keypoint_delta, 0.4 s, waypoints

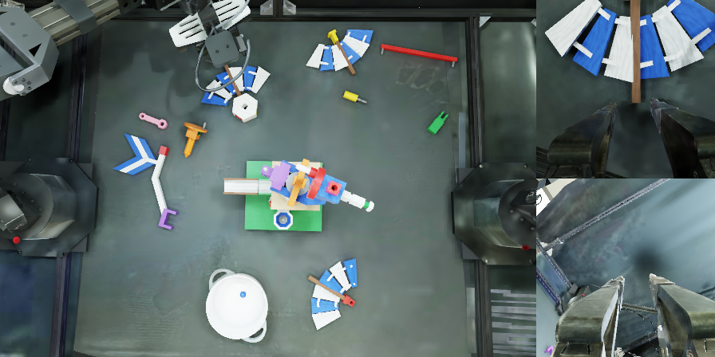R 78 306 -238, -97 -16 -17, 6 -89 45, 20. L -108 666 326, 11 97 -22, -91 1 -42, 30. Camera 694, -2 100 9, 100 2 0

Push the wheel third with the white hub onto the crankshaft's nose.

R500500500500504498500496502 L503512492502498500494499494
